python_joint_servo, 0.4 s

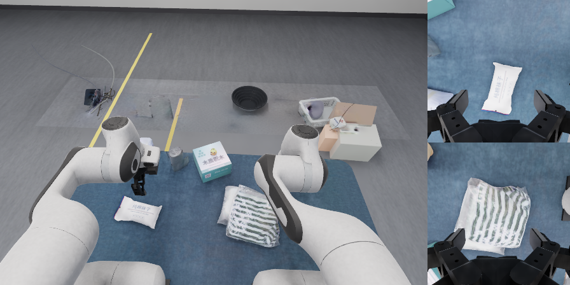R joints 0 -40 1 -154 1 113 46, 325 -241 294, -3 0 -100, -100 1 3, 85. L joints 1 -40 1 -153 -1 113 44, 333 260 301, 0 -2 -100, -100 -5 1, 85. Camera -81 -17 1072, 63 3 -78, 5 -100 0
right.servo_j([-0.001, -0.694, 0.016, -2.692, 0.017, 1.965, 0.809])
right.gripper.move(0.085)
left.servo_j([0.017, -0.693, 0.020, -2.666, -0.009, 1.967, 0.772])
left.gripper.move(0.085)

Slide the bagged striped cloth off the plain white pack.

right.servo_j([0.008, -0.634, 0.056, -2.816, 0.048, 2.159, 0.887])
